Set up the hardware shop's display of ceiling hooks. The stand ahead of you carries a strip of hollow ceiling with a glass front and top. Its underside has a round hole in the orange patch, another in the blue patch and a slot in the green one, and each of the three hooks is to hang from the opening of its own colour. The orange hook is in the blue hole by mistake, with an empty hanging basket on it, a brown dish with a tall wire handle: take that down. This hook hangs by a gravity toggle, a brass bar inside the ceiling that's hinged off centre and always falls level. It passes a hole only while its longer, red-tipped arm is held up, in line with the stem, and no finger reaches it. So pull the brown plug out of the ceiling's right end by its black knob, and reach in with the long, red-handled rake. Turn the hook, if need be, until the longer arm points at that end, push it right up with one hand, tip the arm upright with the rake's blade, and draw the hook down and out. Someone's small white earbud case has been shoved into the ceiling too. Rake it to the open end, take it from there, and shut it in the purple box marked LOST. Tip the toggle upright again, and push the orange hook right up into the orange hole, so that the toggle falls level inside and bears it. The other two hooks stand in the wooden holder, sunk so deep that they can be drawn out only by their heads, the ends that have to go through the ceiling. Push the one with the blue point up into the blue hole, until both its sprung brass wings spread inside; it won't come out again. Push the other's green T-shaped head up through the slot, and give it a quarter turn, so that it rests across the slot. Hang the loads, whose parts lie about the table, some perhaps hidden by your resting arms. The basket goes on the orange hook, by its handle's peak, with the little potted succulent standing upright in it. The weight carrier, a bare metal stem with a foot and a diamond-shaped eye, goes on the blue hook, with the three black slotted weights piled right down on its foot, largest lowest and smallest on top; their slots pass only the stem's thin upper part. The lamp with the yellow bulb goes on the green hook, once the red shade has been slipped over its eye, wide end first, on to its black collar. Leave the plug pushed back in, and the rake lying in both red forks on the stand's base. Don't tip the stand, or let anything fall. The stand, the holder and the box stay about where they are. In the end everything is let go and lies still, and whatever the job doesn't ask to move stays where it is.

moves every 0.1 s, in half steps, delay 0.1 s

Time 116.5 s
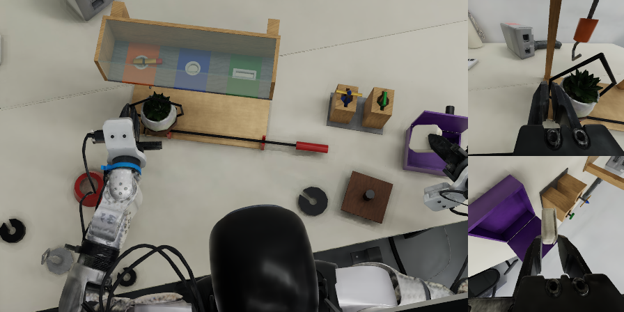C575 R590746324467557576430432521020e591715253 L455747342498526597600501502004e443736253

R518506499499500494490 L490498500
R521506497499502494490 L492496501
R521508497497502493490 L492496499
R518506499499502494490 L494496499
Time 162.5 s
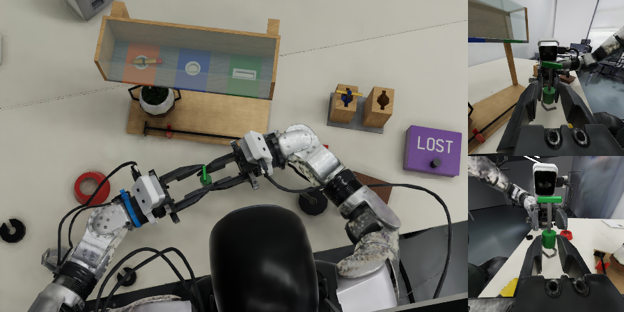C575 R488740304408499460460500592020e559738285 L490733305589500545545501411029e434722244

R504500511500514500490 L458498481
R509500522500526500490 L456494485
R511496534500538500490 L469494491
R510492540502542500490 L484494497
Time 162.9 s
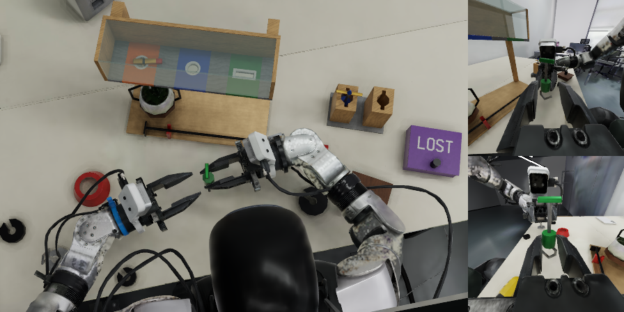C575 R489741306405499469469501595020e561739283 L485733302589501545545501411029e433719241

R511492542502546500490 L494496501
R511492542504546501490 L494500501
R513492543504546501490 L494500501
R513492545504546501490 L496500501
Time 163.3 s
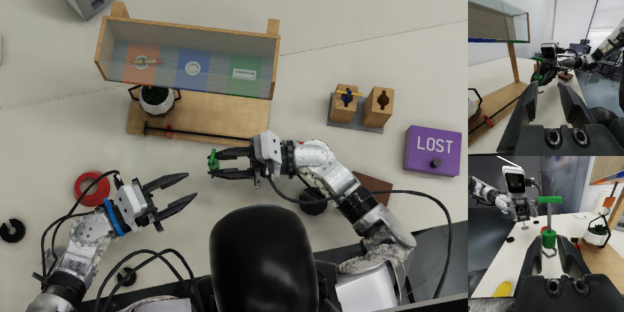C575 R491741312400500496496502600020e565740277 L484733302589500545545501411029e433719241

R513492545502548500490 L496500501
R513492543502548500490 L496500501
R514492541502546500490 L496500501
R516492541504546501490 L496500501
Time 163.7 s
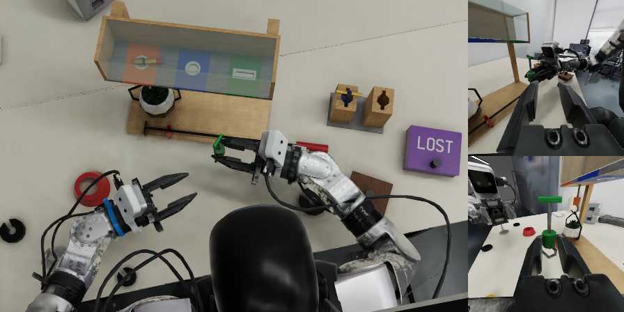C575 R494741319403501524524502597020e567742272 L484733302589500545545501411029e433719241

R515494543504546501490 L496500501
R516494541502546498490 L496500501
R518494541502546498490
R518496539502546498490
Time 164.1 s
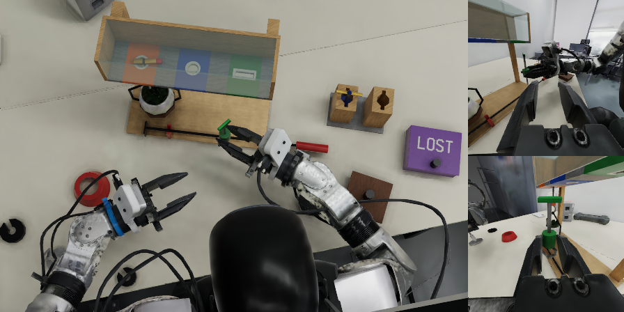C575 R496741327413501550550502587020e565744268 L484733302589500545545501411029e433719241

R518496539502548498490
R518498539502548498490
R516498537502546498490
R517500535502544498490
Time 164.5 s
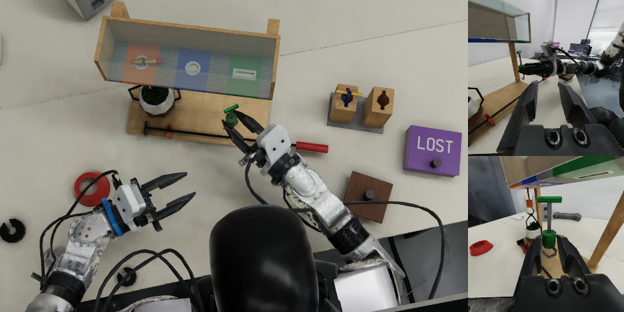C575 R499741334431501573573501569020e561746266 L483733302589500545545501411029e433718241

R517502535501544496490
R515502535501544496490
R509500522501530496490
R505500517501524496490
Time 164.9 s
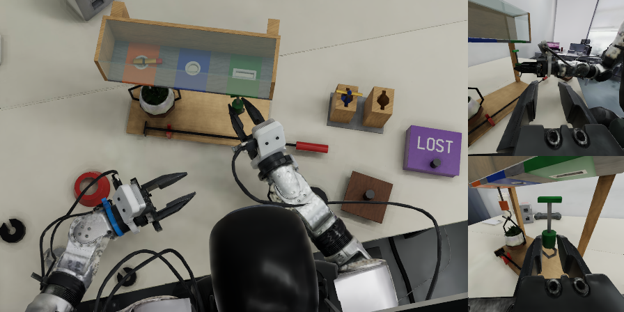C575 R503741340453502588588501547020e554748266 L483733302589500545545501411029e433718241

R505498517503522496490
R501496516502522498490
R502498512502520498490
R502496512502518498490
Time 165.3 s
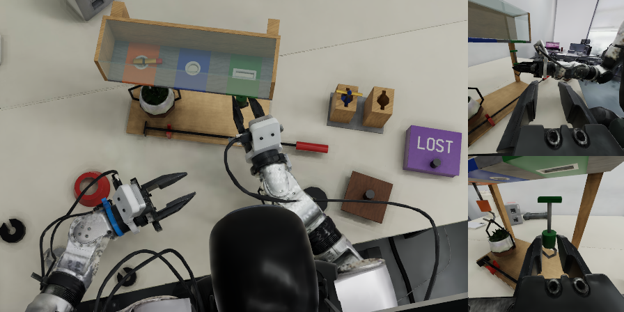C575 R504741344466503594594500534020e550749267 L483733302589500545545501411029e433718241

R500494512502516498490
R502492512502518498490
R501494508502514498490
R497496504502506498490
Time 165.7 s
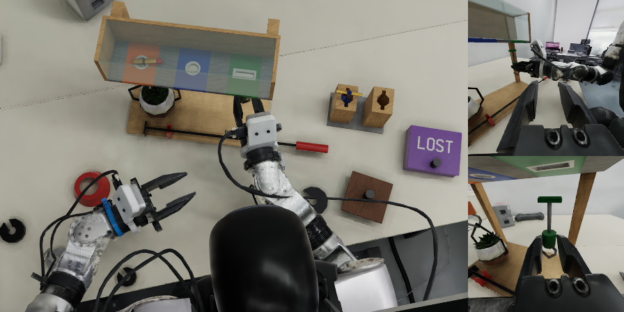C575 R506741346477503597597500523020e547749268 L483733302589500545545501411029e433718241

R496494499
R494492497
R492490497
R492490497
R492490497
R492490497
R492490497
R492490497
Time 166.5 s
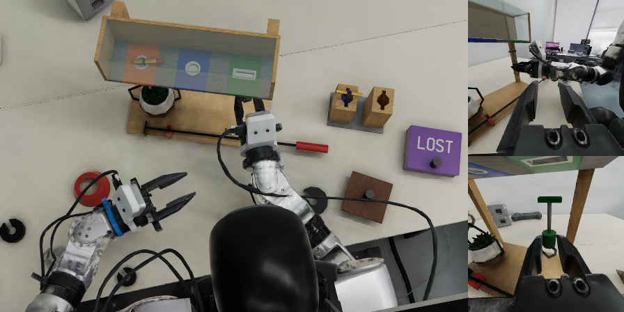C575 R506742347479503598598499521020e546748268 L483733302589500545545501411029e433718241

R492492497
R494494499
R496494499
R498496500
